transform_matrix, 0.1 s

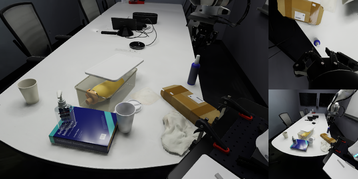R 500 -399 249, 0 0 -100, 100 0 0, 56. Camera 79 543 610, 57 -59 -57, -70 -72 5
matrix: -0.004 1.000 0.003 0.500 1.000 0.004 0.000 -0.399 0.000 0.003 -1.000 0.249; gripper: 0.056

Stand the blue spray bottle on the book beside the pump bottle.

matrix: -0.004 1.000 0.002 0.500 1.000 0.004 -0.002 -0.402 -0.002 0.002 -1.000 0.235
